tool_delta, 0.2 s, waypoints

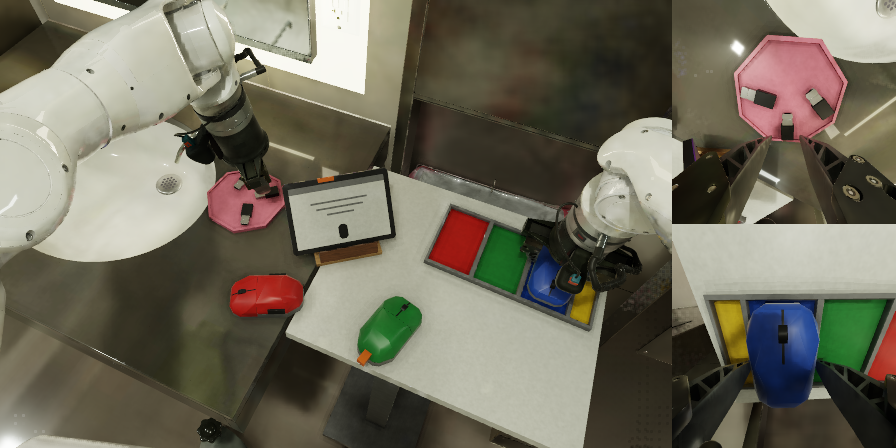R 342 669 377, 9 98 18, -89 0 45, 62. L -121 659 542, 20 98 6, -28 0 96, 37. Camera 705, 0 83 57, 100 0 0

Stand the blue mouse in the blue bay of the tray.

R502500506500500500459 L500500500500500500499
